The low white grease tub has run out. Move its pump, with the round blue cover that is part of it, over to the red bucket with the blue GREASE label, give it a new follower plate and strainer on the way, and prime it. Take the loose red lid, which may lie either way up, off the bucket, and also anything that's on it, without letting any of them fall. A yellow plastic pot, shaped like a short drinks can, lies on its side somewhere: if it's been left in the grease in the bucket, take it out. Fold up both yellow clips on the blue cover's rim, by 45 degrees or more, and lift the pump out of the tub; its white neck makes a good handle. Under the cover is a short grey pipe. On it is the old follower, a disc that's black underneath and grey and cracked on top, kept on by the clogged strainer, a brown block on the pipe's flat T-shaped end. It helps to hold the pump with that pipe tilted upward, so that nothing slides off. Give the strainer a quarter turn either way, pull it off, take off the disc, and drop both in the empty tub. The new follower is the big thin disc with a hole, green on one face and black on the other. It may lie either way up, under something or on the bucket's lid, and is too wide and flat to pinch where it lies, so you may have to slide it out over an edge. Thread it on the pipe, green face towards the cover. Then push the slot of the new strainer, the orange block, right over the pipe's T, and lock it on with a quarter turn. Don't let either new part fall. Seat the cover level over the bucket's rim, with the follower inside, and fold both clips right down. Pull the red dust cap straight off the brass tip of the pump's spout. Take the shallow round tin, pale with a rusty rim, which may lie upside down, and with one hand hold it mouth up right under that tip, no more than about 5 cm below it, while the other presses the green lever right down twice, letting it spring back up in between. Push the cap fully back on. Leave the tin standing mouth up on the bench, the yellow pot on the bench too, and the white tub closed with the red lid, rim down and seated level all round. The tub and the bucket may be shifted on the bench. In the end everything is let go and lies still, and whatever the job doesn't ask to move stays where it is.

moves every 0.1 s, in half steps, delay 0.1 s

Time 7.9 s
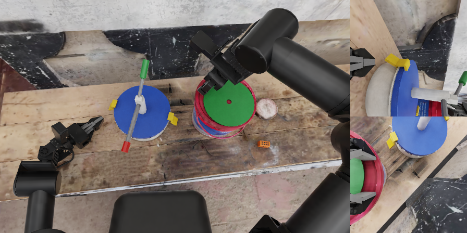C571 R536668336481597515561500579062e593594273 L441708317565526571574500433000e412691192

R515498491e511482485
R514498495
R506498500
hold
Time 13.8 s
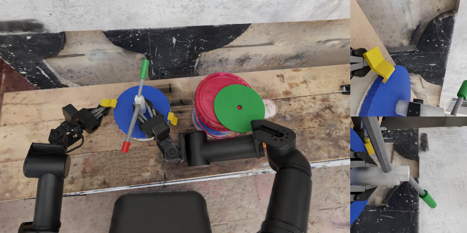C571 R478683326446500584584500554030e586654277 L447700330564527572575499434000e413694205

L492480503
hold
hold
hold
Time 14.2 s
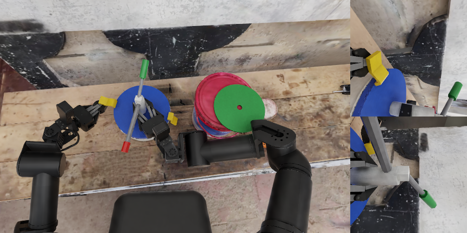C571 R478683326445500584584500555030e586654277 L446698331564526572575500434000e412693206

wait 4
R500500500500500500521
R500500500500500500521
R500500500500500500518
R502500500500500500506
hold
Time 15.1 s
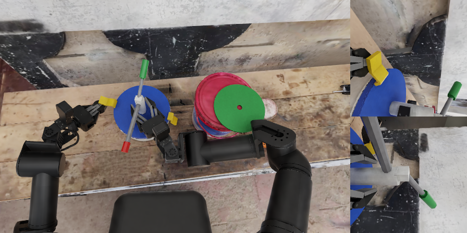C571 R478683325445500584584500555049e587654277 L446698331564526572575500434000e412693206

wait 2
R522500470 L475500482
R544500437 L449500462
R576506416494504500486 L470484442504506496521
R598510411488508501486 L505468431507514489521
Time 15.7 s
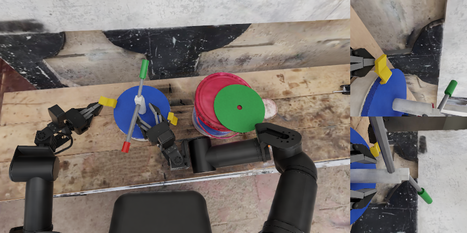C571 R486682315446500584584500554046e594653273 L441695324566523571573500432003e411692201

R613534426480514497465 L554454440511518485540
R618556439475518494472e589506421 L585450452513520483528
R600590465475522488471e557526432 L606450472515522481528
R579618482475526484484 L610456490513522483516
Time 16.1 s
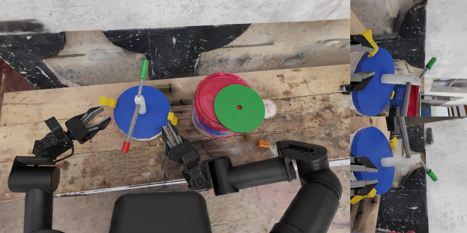C571 R508693303456515589590504544006e607655263 L455685314578509562563499422046e414693196

R546606499483522485494 L592464499509518487514
R524588502487518489500 L572470503509512489507
R506546502494510494500e489528489 L538486503506506494500
R500514498e501514488 L514498503e496500506
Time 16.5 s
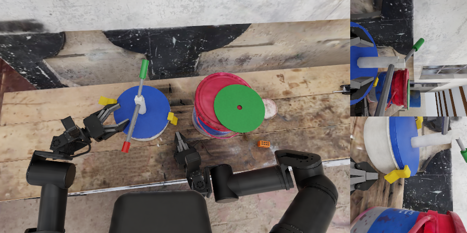C571 R514709303469526592595499532000e608660259 L469679314584500555555500416059e417695200

Le490496503
L500504502
L500504502
hold
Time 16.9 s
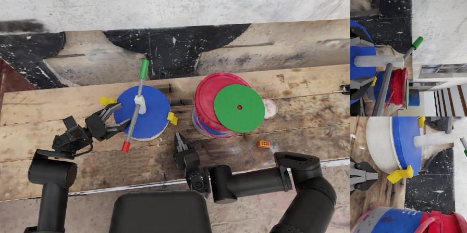C571 R514709303470526592595499532000e607662258 L469679314584499555555500416059e417695201

hold
R495516516 L521508515
R490530531 L542514527
R485524545 L557514534
R480510554 L559512538
R480498558 L552506532500500500486e505504538
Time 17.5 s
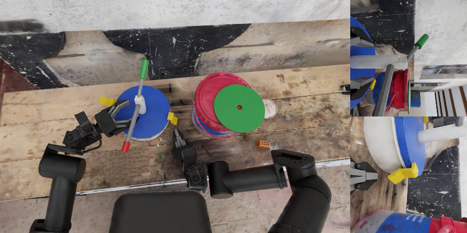C571 R512714311470527591595499531000e604663260 L478683321584500555555500416059e419696206

R480492554e489502509 L544500527500500500486e498500534
R488494531e496504502 L523500514500500500460
R497498510 L508500505500500500460
L502500502500500500463
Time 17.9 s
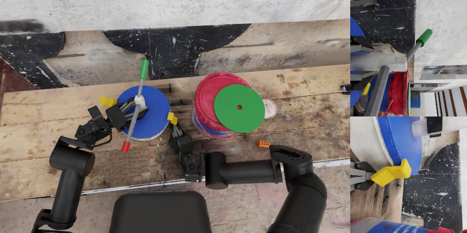C571 R510713317470526592595499531000e602664261 L484683324583500555555500417030e420697211

L502500500500500500470
L502500500500500500470
L500500500500500500470
R500484500 L500502500
R504466500
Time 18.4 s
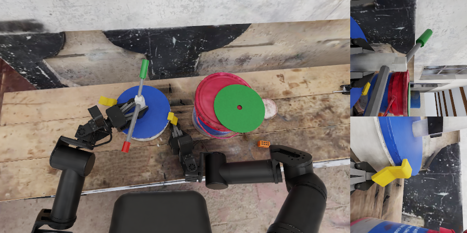C571 R509713317470527591595500532000e603663261 L484683324583500555555500417030e420697211

R516450501500502502500
R522442500502506502500 Le486494503
R528440500502512500500 Le482494503
R528442498502514500500
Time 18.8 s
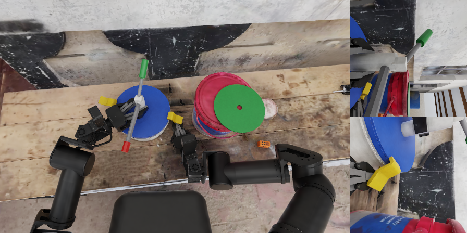C571 R514704316474527593596500527000e606659261 L484683324583500555555500417030e419696211

R516462501502508502500
R504484502e507500491
R502494502
hold
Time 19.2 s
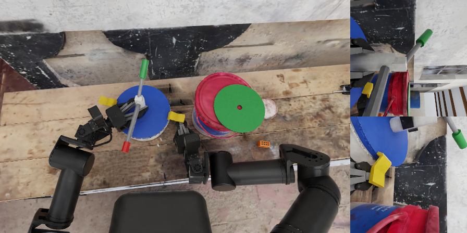C571 R515699316477526594597500524000e608657260 L484683324583500555555500417030e418696211

hold
hold
R516498469
R532500438
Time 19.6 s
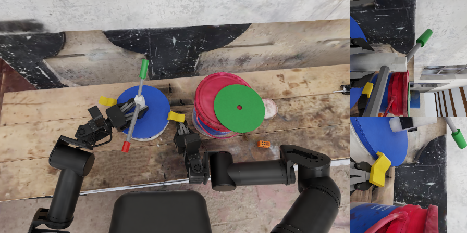C571 R516698315477525594597500524000e611656258 L484683324583500555555500417030e418696211

R512474419500480494514 L502468500
R486440417503460490509 L502436500
R472396446513448487518e567420449 L500402500
R472382470517444483512e566408441 L496386502506500500490
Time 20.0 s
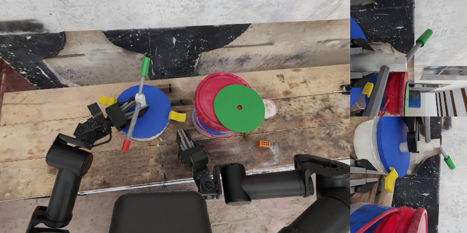C571 R514688299454525585587493549011e620647250 L484675324583502555555497417030e417695214

R490364505522450478521 L496378504499498492490
R506358526526454476515 L496374504493496484490
R527356540528462474520 L499390508480496469490
R542360547528470474514 L497410512469494458490e560508554
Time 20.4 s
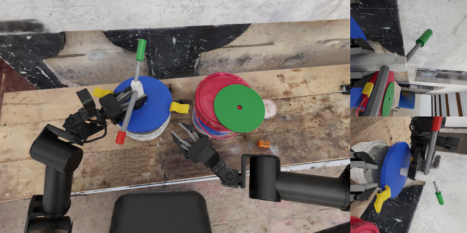C571 R513664300430526567561473575034e630631236 L484656325583500556555482419030e421695224

R547360543526474472519 L495426514465492454490e574508551
R551362538524476470513 L491432515463492455490
R552358532522480470516 L495434514462492453490
R552358526520482470510 L499430514462492451490e546494533
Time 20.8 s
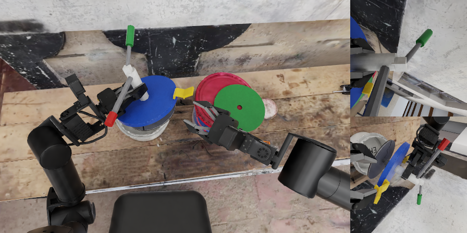C571 R522640305424535555536453580055e633622226 L485645327578493562547442433030e435697232

R547356519520484472507 L505440516460492453490e509496511
R545358515518488475500 L513452517457492453490
R543362509516492477500 L529460512459496455490
R542364505515496481500 L537460507458496453490e509504489
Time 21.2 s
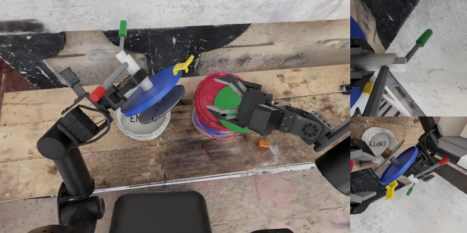C571 R532614308426545551517440578061e632616227 L487636331570488570527413458030e441696235

R532390500513498487500 L542460505459496455490e503504490
R524414500511498491500 L548462501459498457490
R512456499506498496500 L548460503461498455490
R502482500 L548452503460496453490e512492523
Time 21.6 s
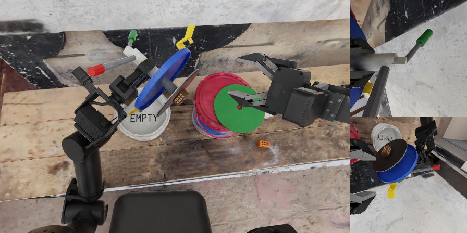C571 R537598308429547552511434575061e631612230 L494630334563491577497401490030e443696235

L548452501461498455490e505484542
L550450498463498457490
L544452499469498462490
L540452497475498466490e507466568
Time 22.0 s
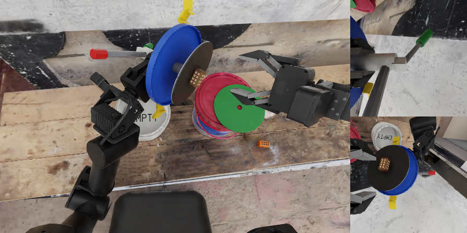C571 R537598308429547552511434575061e631612231 L502625336557496582466408519030e446693242

L522464496489500481490e495476544
L510474493
L498484496
L498488496
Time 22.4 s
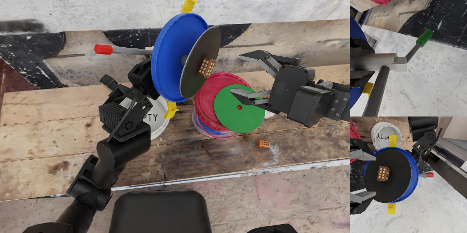C571 R537598308429547552511434574061e631612231 L505622336557497582460412525030e446690248

L498488496
L496488496
L496488496
L496488496
L496488498
L496488498
L498490498
L498490498
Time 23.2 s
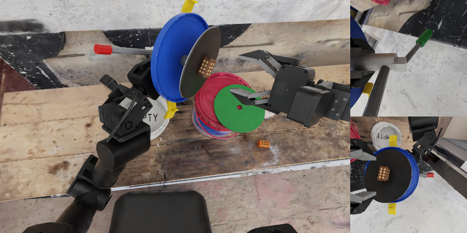C571 R537598308429547552511434574061e631612231 L505621336557496582459412524030e446690248

L498490498
L498492498
L498492498
L498494498
L498494498
L498494500
L498494500
L498494500
L498496500
L498496500
L498496500
L498496500
L498496500
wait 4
R479520514501510510500
R458538527502520522500
R448556532499518518500
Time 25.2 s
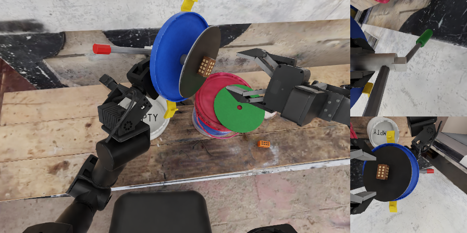C571 R533600311429540559523434572061e631611232 L505620336557496582459412524030e446690249

R448554534499514514500
R456540529496506506500
R466528525
R483512517498500500469
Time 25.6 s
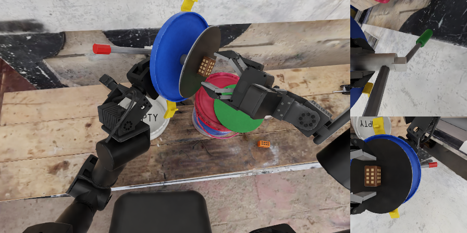C571 R524607317431536563531436570061e629611237 L505620336557496582459412524030e446690249

R496508506498500500469
R502502502500500500478
R502502502500500500489
R502502502500500500489
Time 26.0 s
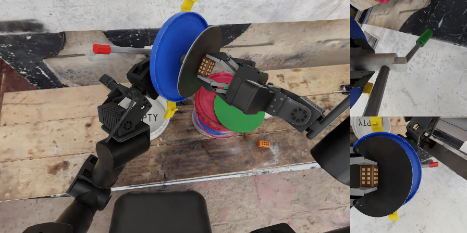C571 R523608317431536563531436570042e628610239 L505620336557496582459412524030e446690249

R502502502500500500489
R502502502481508509490
R502502502463516519490
R502500502450522526490
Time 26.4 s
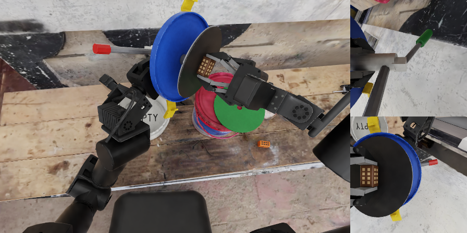C571 R523608317431539561539448576042e627609241 L505620336557496582459412524030e446690249

R502500502440526532490
R502500504436526535490
R500500504436524537490
R500502504441524538490
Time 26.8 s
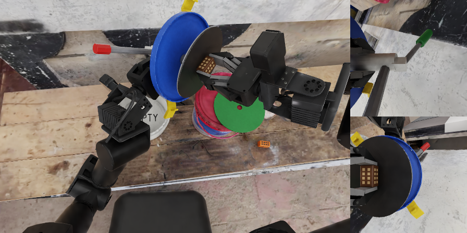C571 R523607317431547555561498579042e625606245 L505620336557496582459412524030e446690249

R500502504441526540490
R500504504443532540490
R502506504445536540490
R502508502456528531490
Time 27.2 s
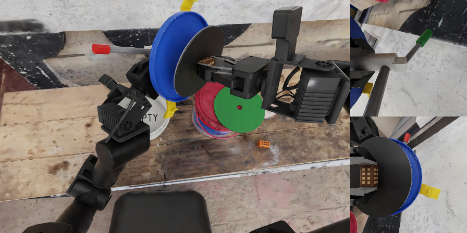C571 R523607317429548551570546554042e625607246 L505620336557495582459412524030e446690249

R502508502468520522490
R500504500483510511490
R498500496494504502490
R500498496
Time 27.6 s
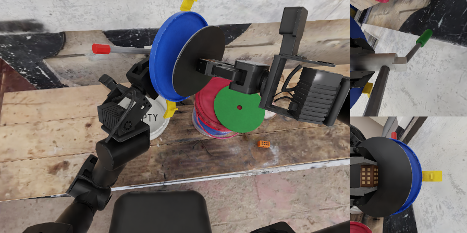C571 R523607317429548551569560540042e626609244 L505620336557496582459412524030e446690249

R502498494
R504500496
R506500500
R508502501
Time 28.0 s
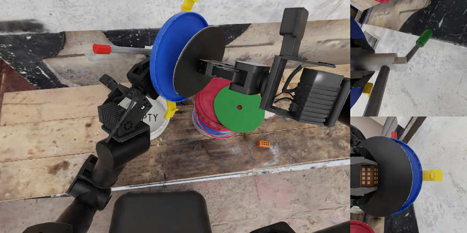C571 R523607317429549551569560540042e626609244 L505620336557496582459412524030e446690249

R510504501
R510498497
R510492493
R508494495
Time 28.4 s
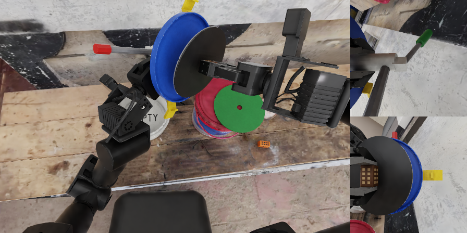C571 R525607316429548551569560540042e626609243 L505620336557496582459412524030e446690249

R504496498
hold
hold
R515490489
R527482480
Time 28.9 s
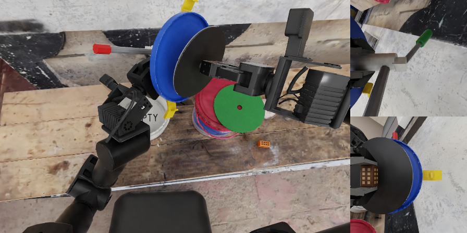C571 R526606315429549550569560540042e628611240 L505620336557496582459412524030e446690249

R541508461510498497490
R550536446518496495490
R536582443520494493490
R516610451519494489490
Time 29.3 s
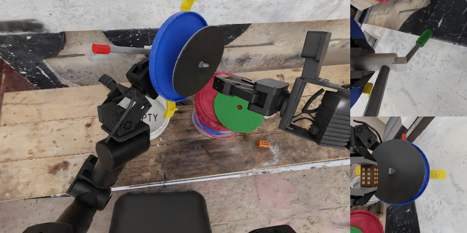C571 R533613306429545554570552549042e632616230 L505620336557495582459412524030e446690249

R493630458515494485490
R480632467513496483490
R458630479511496481490
R443626490511494481490
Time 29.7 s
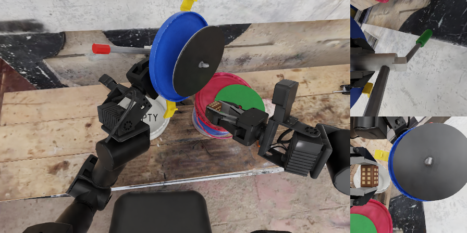C571 R530637301433547558574536556042e633622223 L505620336557496582459412524030e446690249

R424620497511494483490
R414614498513496487490
R404608497517498491490
R400608499518500493490
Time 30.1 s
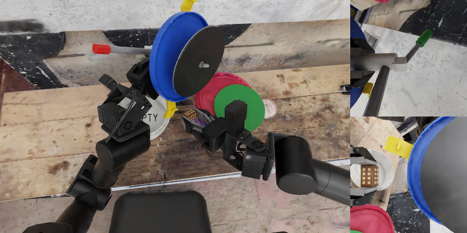C571 R515657305439543566578518560042e628626240 L505620336557496582459412524030e446690249

R396610502520502497490
R400610509524508498490
R405612515520510499490
R410608525518510499490
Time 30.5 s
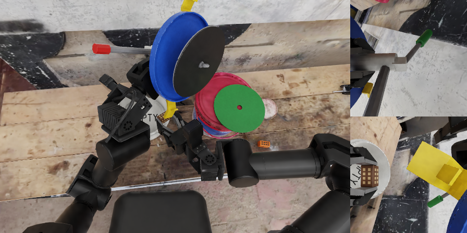C571 R496676309444530577582505557042e611639264 L505620336557496582459412524030e446690249

R430586527514510499490
R447568522508508499490
R475534512504504500516
R490512503500500500516
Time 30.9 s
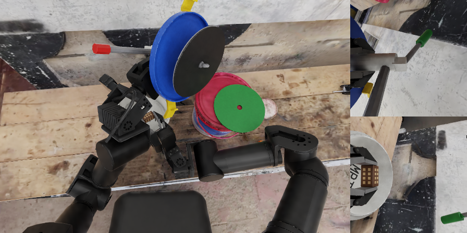C571 R485689313449525582585500553044e596651273 L505620336557496582459412524030e446690249

R500500500500500500513
hold
hold
hold
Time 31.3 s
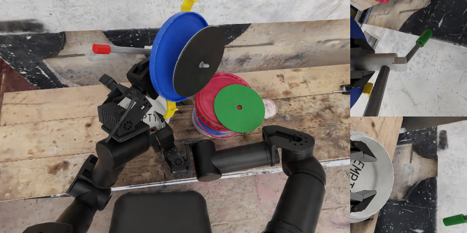C571 R485689314449525582585500553056e596652273 L505620336557496582459412524030e446690249

hold
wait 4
R520478501520504497500
R540452501539508491500
R558436500553512486490
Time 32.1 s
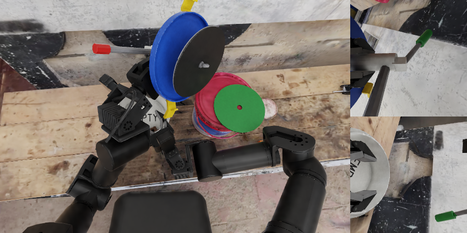C571 R489684314452514587586490549056e597651272 L505620336557496582459412524030e446690249

R568420501565514485490
R572418497567518481486e540494473
R572420495565522479491e540500469
R570418491561526484489
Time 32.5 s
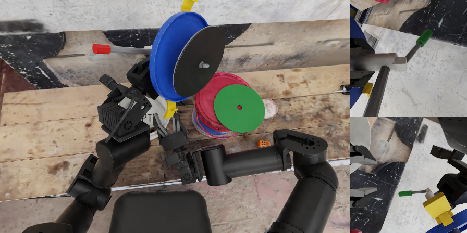C571 R503666313463475589588460525042e604649269 L505620336557496582459412524030e446690249

R567418489561528484492
R563416483563530481492e526500474
R563414479561532482495e531516462
R561416478557534486500
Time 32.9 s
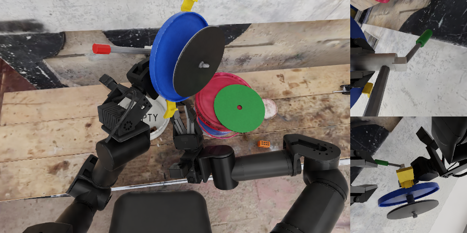C571 R516648309475439576583446484032e609649264 L505620336557496582459412524030e446690249

R556414474559534488500
R543432479547528491500e516516471
R533452486534522494500
R518478493516510497500
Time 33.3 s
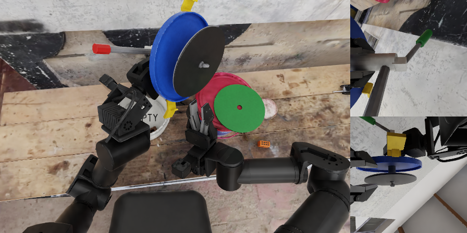C571 R525633305483418554572452449032e613651259 L505620336557496582459412524030e446690249

R506494500
hold
hold
hold
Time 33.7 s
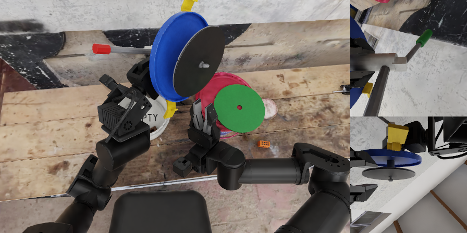C571 R526633305484417553571453448032e613651259 L505620336557496582459412524030e446690249

R487492515500500500492
R476486530500498498492
R478478528500498500494
R489476519e497520492
R495476510e503526482
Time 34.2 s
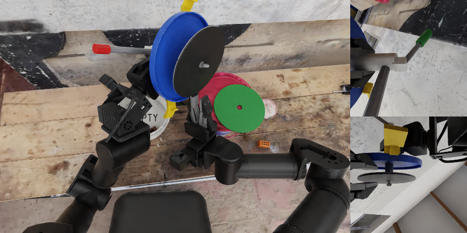C571 R522628309482417552572453449024e612651261 L505620336557496582459412524030e446690249

R505486510
R506482506
R506478504
R502476506e505512486
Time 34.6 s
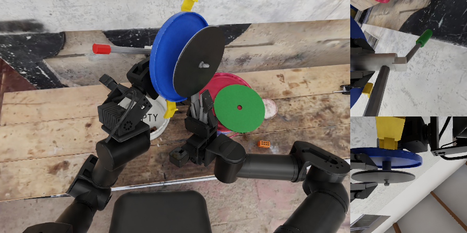C571 R523625311483417553572453449024e612653258 L505620336557496582459412524030e446690249

R501478508e503518486
R502494506
hold
R500502500500500500476
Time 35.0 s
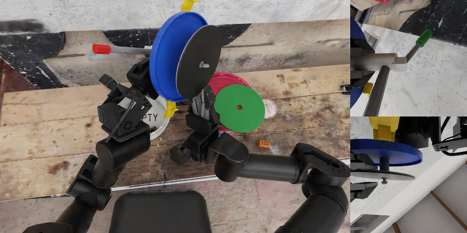C571 R523622312483417553572453448024e613655257 L505620336557496582459412524030e446690249

R500500500500500498476
R498502500500500500486
hold
hold
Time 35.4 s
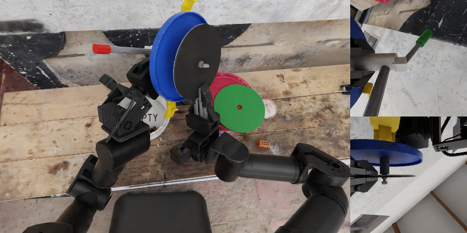C571 R523622312483417553571453448005e613654257 L505620336557496582459412524030e446690249

hold
R523482482
R548464464
R536472473
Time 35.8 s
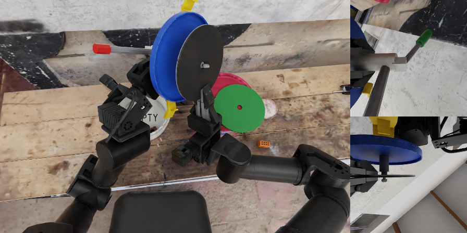C571 R528619308483417553572453448005e615653255 L505620336557496582459412524030e446690249

R511490491
hold
hold
R526524474499500490496 L485506511
R550550446499502480496 L472512522
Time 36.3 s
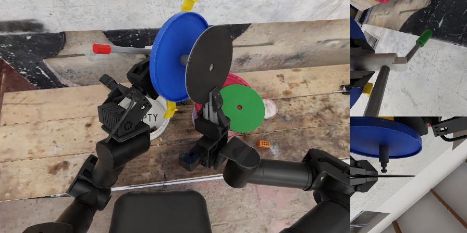C571 R530619305481416552571452448005e621648247 L505620336558495581459412524030e445689250

R562582435492504467496 L466492529e452482528
R559598432487502459496 L472468526e453466547
R542610445478500447496 L478450522
R523616456472500440496 L483454519
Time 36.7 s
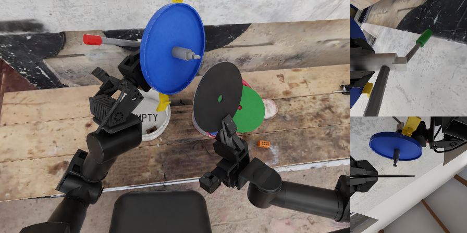C571 R541637292458429557553430452005e631637229 L499617341557496582459412524030e438686254

R492606474467498438496 L489472511e466470533
R467596490463494436496 L494486504e458476523
R426568509464492442496 L500496500
R398548527466492446496
